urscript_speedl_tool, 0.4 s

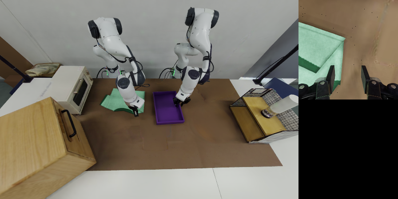R -70 772 410, 16 99 -2, 27 -6 -96, 45. L 279 772 494, 0 100 0, -100 0 -8, 45. Camera 799, 3 82 58, 100 -4 0

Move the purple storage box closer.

speedl(in_tool([0.001, 0.001, -0.049, 0.00, 0.00, 0.01]), a=5) # right
rq_move(126) # right
speedl(in_tool([0.000, 0.009, -0.051, 0.01, 0.01, 0.03]), a=5) # left
rq_move(127) # left
